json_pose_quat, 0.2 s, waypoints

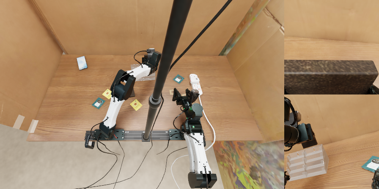R 242 -220 202, 99 15 -3, 13 -93 -35, 86. L 553 -26 162, 87 8 -48, 8 -100 0, 68. Camera -170 41 899, 48 -1 -88, -1 -100 1
{"right": {"position": [0.242, -0.220, 0.202], "rotation": [0.175, -0.713, 0.073, -0.675], "gripper": 0.086}, "left": {"position": [0.553, -0.026, 0.162], "rotation": [0.022, -0.859, -0.036, -0.510], "gripper": 0.068}}

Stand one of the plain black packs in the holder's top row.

{"right": {"position": [0.242, -0.220, 0.203]}, "left": {"position": [0.552, -0.027, 0.152], "rotation": [0.023, -0.860, -0.036, -0.509], "gripper": 0.058}}
